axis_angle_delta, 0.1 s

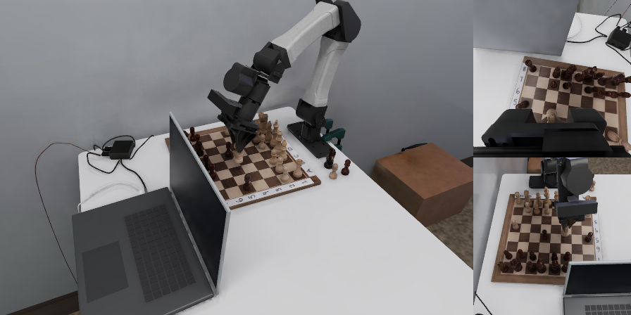R 288 54 96, 52 6 -85, 14 -99 1, 17. Camera 584 732 644, -31 -72 -62, -92 39 0

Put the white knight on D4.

position: -3.2 -3.0 -1.3; rotation: -0.08 0.88 0.47 3.6; gripper: 0.2
